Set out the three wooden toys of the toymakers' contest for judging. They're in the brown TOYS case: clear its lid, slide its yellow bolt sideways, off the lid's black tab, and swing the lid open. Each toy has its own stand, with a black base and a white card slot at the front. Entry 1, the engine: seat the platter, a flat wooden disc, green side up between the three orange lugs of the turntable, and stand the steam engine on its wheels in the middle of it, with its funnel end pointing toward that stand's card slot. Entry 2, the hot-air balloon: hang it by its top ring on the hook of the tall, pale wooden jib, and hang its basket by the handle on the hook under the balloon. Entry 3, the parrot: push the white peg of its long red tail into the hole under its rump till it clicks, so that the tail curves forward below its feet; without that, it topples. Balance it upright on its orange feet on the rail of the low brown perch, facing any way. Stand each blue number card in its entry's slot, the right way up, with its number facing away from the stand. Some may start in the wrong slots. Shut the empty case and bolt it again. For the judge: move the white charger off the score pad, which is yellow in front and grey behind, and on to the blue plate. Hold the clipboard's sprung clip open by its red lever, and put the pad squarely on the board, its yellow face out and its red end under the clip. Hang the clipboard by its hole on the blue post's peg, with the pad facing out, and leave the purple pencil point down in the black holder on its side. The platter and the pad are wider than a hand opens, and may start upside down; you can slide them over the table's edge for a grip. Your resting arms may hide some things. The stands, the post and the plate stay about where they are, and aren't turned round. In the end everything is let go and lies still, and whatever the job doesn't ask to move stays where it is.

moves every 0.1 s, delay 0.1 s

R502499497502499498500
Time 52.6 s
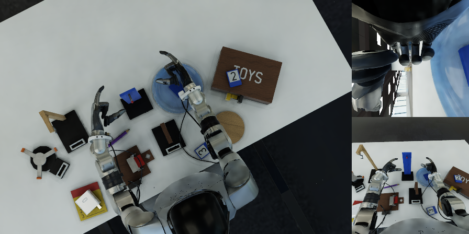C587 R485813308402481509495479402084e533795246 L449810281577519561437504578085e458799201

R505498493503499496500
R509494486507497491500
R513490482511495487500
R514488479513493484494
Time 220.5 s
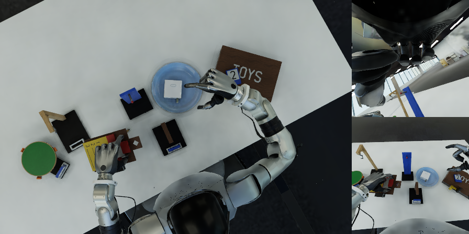C587 R513769282411532469545563436072e576781242 L457800244540586532486472595058e454792169

R533491515490507510493 L491465519511504494490
R531491515490507510500 L492464519511504494490
R528492514491507509500 L495463518512503494490
R526493513491507509500 L498462518512502494490
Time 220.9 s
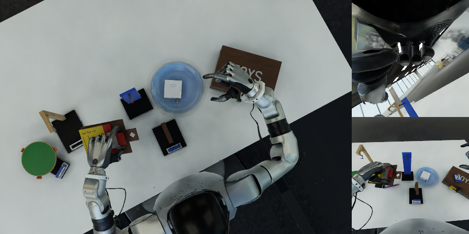C587 R525766288405517474531558425064e578780240 L455786252549577541490458590058e449792177

R524495512490507509500 L500461518512501494490
R521496511490507509491 L503462518511500494490
R519497510490507509491 L506462517511499495490
R517498509490507508500 L509463516511499495490
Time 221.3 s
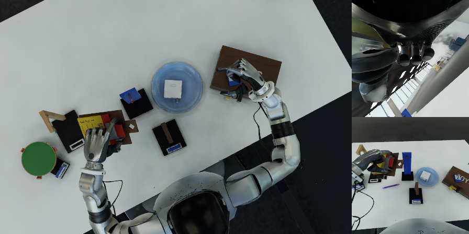C587 R531765291402505479520553418057e579780238 L457775257554569549490448585058e447792184

R513499508490507509500 L514463516512498496490
R509499506490507509500 L517465516513497496490
R507499504490506509500 L518466516513496496490
R504501503489507509491 L521469517513495496490
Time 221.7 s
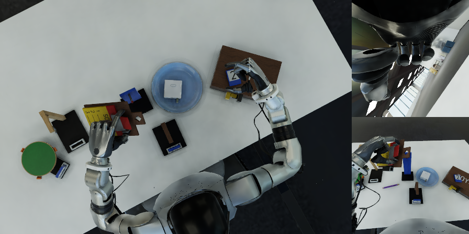C587 R535766294401491489507543410055e580781235 L464762263557557559486436576058e446791195

R501502502490507510491 L524471518514494497490
R499503501490506510500 L525474517513494497490
R496505500490506510500 L527479518514493497490
R492507498489506509500 L529482519515493497490
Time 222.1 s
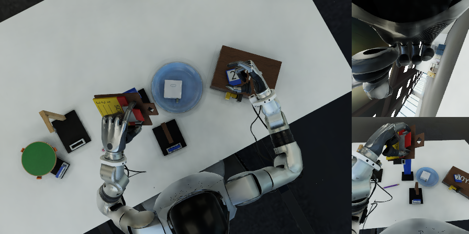C587 R536766295402480497496534406047e581782232 L473754268557546568480427566058e449792204

R490508497489506508500 L528486518515493498490
R486510495489506509500 L529490519516494499490
R483512494488506510500 L531495522516494498490
R483512494489505508500 L529497521515495499490
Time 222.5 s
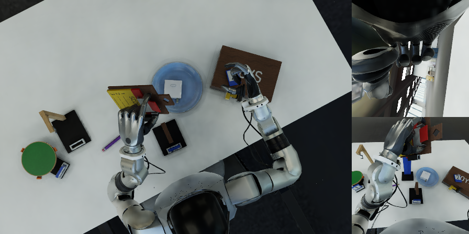C587 R533768294406468509484520403047e580784230 L484750273555531578473419551058e457793212

R477514491489505507500 L530501521516496499490
R472516489489506507500 L530504522517497499490
R473516488490505506500 L528506520515498499490
R474514488492504505500 L524507518513499500490
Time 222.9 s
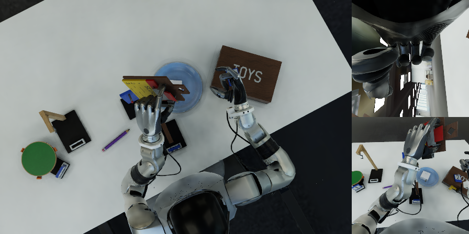C587 R525772292411459521475505403047e577789228 L493751281552514584467413536058e466796215

R475513488494503504500 L520507515512499500490
R482509491496501502500e492508499 L514504510508500500490e508498506
R484508491497500500500 L512503508507501500490
R490505493e497502499 L508499505505501500490e501496506
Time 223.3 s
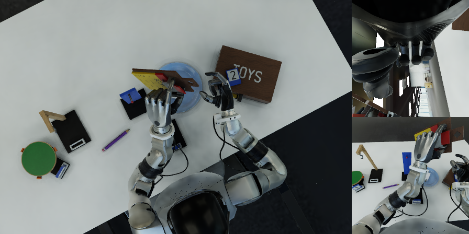C587 R519775290415456528470497405047e572793228 L499755285551505586465410526058e470796216

R488506492498500501500 L510499506505501500490
R492504494e496504498 L508497503505501500490e500495507
R490504494498500501500 L509498505505501500490
R491503494 L508497503505501500490
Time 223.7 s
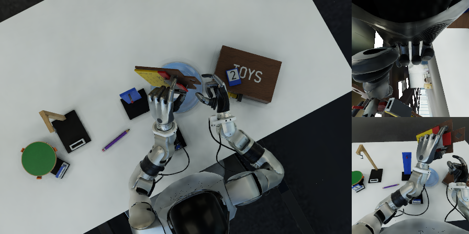C587 R516777289416455531468493405047e571795228 L501756287552500586464409522058e471796218

R493503494e497502499 L507496503503500501490e500495506
R493503494 L507496502504500501490
R491503494499499500500 L507497503504501501490
R492503494e496504498 L505498503504500500490e500496506
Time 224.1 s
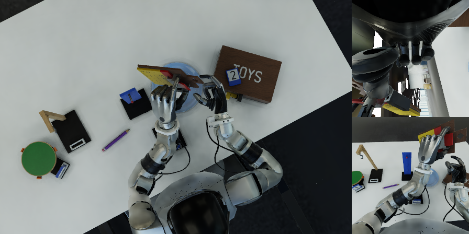C587 R515777289417455532468492405047e570795228 L502757288551499586463409520058e471795219

R492504494499500500500 L507497503504501500490
R494502494e497503498 L506495502504501501490e499495507
R492503494 L505497503504500501490
R494502494e498502499 L505495501504501501490e498494506
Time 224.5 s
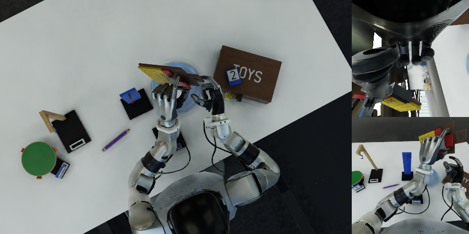C587 R513778288417455533467491406047e568797228 L503758289552496586463409518058e471794220

R492502494500499501500 L506496503504501500490
R494503494 L506496502504501501490
R495503495 L504496502
R497502496 L504494500
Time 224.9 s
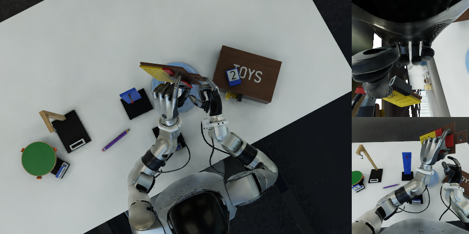C587 R512778287418454533467490406047e567797227 L503758290552495585462409517058e471793220

R497502496 L503493500
R497502496 L503493500
R497502496 L503493500
R498502497 L502495500
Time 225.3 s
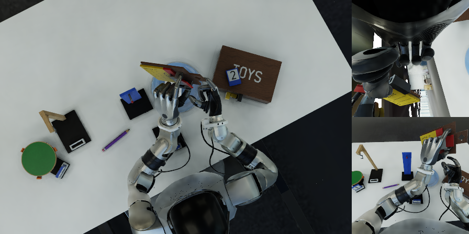C587 R511778287418454533467491406047e567797227 L504758290552494585463409516058e471793221

R499501498 L502497500
L501498500
hold
hold
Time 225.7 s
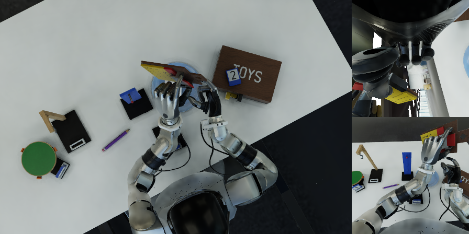C587 R511779287417454533468491406047e567798227 L504757290552493585463408515058e471793221

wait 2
R497498502
R494497504499500500500
R490496507
R489497508498501499500
R490498507
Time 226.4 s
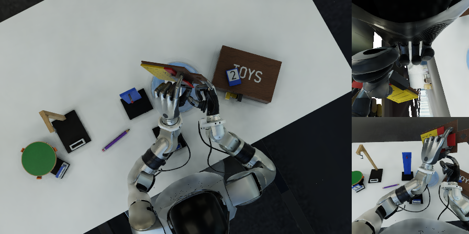C587 R509777288417454532468491406046e565798229 L504757290552493585464408515058e471793221

R494501505
R495501504498501499494
R495500505499501500494
R493499505
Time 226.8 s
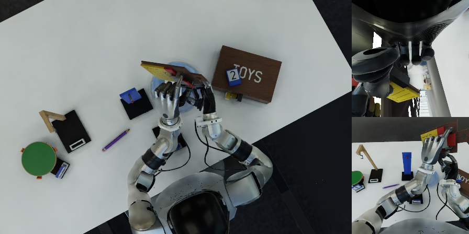C587 R506776289417454533467491406043e563798231 L504757290552493585464408515058e471793221

R494499505
R495500504499500499494
R495500504499500499494
R497501503499500499495
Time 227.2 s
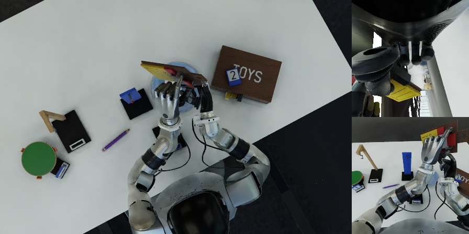C587 R504775290418454533468491406037e561799233 L504757290552493585464408515058e471793221

R498501503
R499502502
R499501502
R500501502
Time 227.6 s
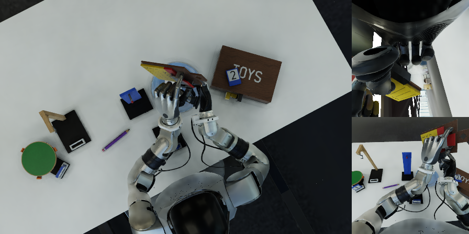C587 R504775290417454533468490406034e561799234 L504757290552493585463408515058e471793221

R500501502
hold
hold
R500500501500501500469
R500500501500501500469
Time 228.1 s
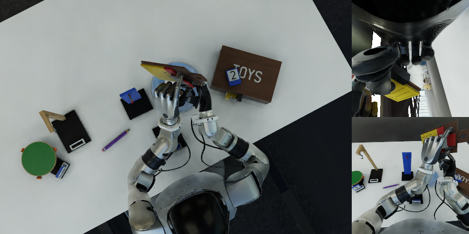C587 R504775290417455534467490406025e561799234 L504757290553493585464408515058e471793221

R500500500500500500486
R500500500500500500486
R500500500500500500486
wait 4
L500500500500499499514
L500500500500499499512
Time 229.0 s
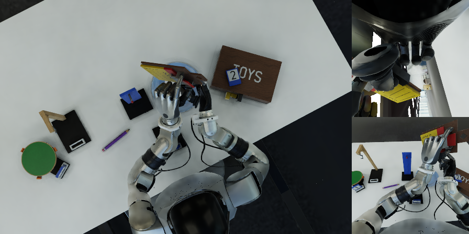C587 R504775291418455534467490406017e561799234 L504757290553493585463408515058e471793221

L500500500500500500510
hold
hold
hold
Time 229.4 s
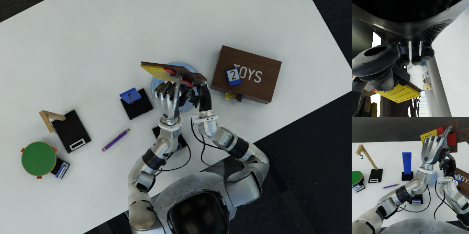C587 R504775291417455534467490406017e561799234 L504757290552493585463408515062e471793221

L500501500499500500513
L500501500499500500513
L500501500499500500507
R500498499
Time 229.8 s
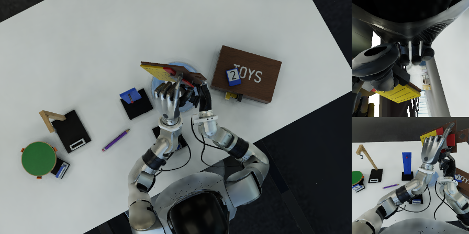C587 R504776291417456534467490406017e561799234 L504756289552493585463408515073e471793221

hold
hold
hold
hold
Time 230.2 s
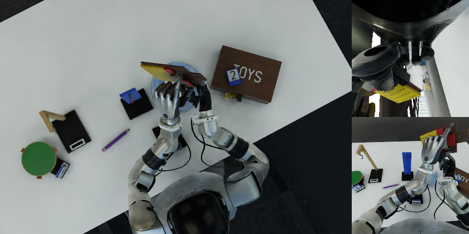C587 R504776291417455534467490406017e561799234 L504756290552493585463408515073e471793221

L497500496
L495499493
R504499501500498498490 L488496484
R508500502501497495490 L483493477499500500500
R514500503501494492490 L475492472496501501493
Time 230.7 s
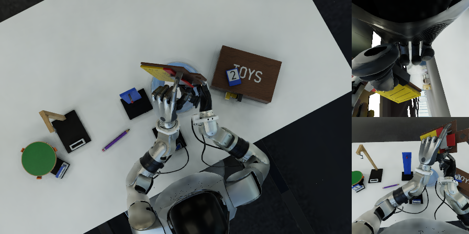C587 R504776290416456533468491406017e562798234 L501757286552494585463408516073e468794218

R516501504501492490490 L471490472493502501493
R515500504501492490490 L472491476492502501500
R513501503502492490490 L471494479490502500493
R512502502502492489490 L467499480487502501493
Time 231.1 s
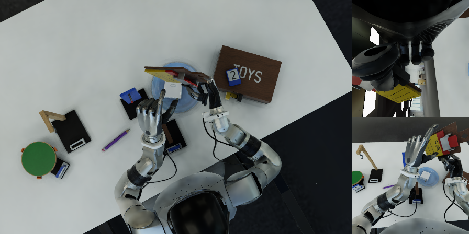C587 R509776291409467524476496403017e569793234 L492755278553504585466409525068e459796210

R512502502502492489490 L465501481486502501500
R510503503502492489490 L466502481486502500493
R508504502502492489490 L465504481486501500493
R508505502502493489490 L465506481486500500500
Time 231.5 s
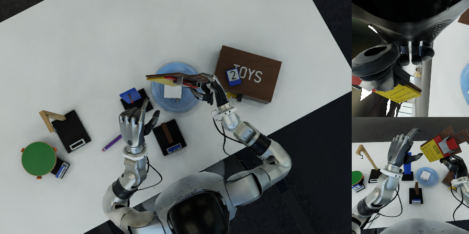C587 R511778290403480511488501401017e575788234 L480757271554520582469415542058e451794200

R506506501502493489490 L466508480487500500494
R504506500502493489490 L466510480487500500493
R503506500502493488490 L466511480487499500500e495493465
R501507499503493488490 L467512481488498500494e499494468
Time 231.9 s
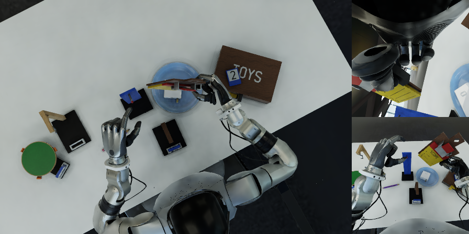C587 R511781289400492500500504400017e578784235 L468762264554535577469424557050e446791188

R498508498503493487490 L467514481488496500494
R496509498503493487490 L466517481488496501500
R499506500502496491490 L475510488492497500500
R497507499501496491490 L477512489492496500493
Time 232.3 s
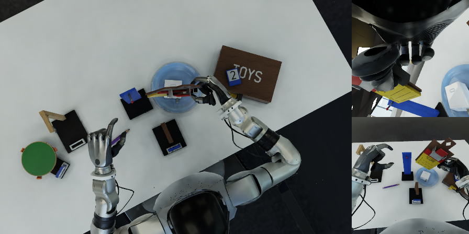C587 R509783286401506489511506401017e579781237 L458768258551547572467433567044e446789177

R495509498502495489490 L476519488490494499493
R492511496502494487490 L470527484487492499500
R488512494503493487490 L471528484487492500494
R486513492503492487490 L473529485487492500494
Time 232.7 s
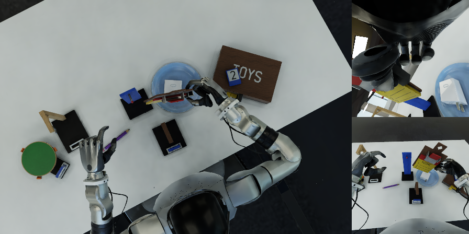C587 R506786284403518481520506402017e578779240 L450776253547555569462443573035e447787170

R486514492502493487490 L475528486488492500500
R483516491502493486490 L477531487487492499494
R479517490502493486490 L478534487486492500494
R479516490502493487490 L480533488486492500500
